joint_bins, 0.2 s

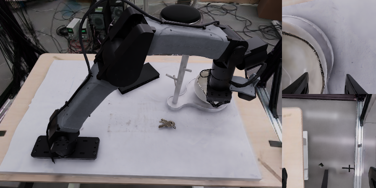R joints -13 77 99 -84 -6 -10, 273 -446 318, 47 0 -88, -2 -100 -1, 98. L joints -72 131 116 -60 -2 30, 159 -82 82, 11 -23 -97, -97 20 -16, 45. Camera -223 165 563, 63 1 -77, 3 -100 1

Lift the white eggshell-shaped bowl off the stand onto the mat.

128 128 128 128 128 128 255 128 130 126 132 128 128 117
